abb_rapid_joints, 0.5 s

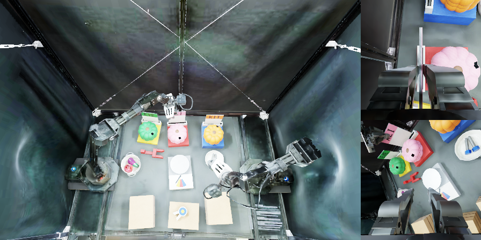R joints 25 -21 13 -39 84 -28, -3 -147 330, 48 44 -76, -41 -65 -64, 23. L joints 43 24 -22 -20 64 42, 336 23 197, 4 -49 -87, -100 -9 0, 4. Camera -227 4 1244, 44 0 -90, 1 -100 1
T_ROB_R: MoveAbsJ [25.4,-20.6,13.0,-38.8,84.1,-28.3], vmax, fine, tool0;
T_ROB_R: g_MoveTo 23.2;
T_ROB_L: MoveAbsJ [43.4,23.7,-22.1,-19.8,64.0,41.8], vmax, fine, tool0;
T_ROB_L: g_MoveTo 3.8;

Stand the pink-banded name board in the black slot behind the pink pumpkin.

T_ROB_R: MoveAbsJ [25.2,-20.0,12.6,-39.4,83.9,-28.7], vmax, fine, tool0;
T_ROB_R: g_MoveTo 24.0;
T_ROB_L: MoveAbsJ [43.3,23.8,-20.2,-20.1,62.0,42.2], vmax, fine, tool0;
T_ROB_L: g_MoveTo 0.0;
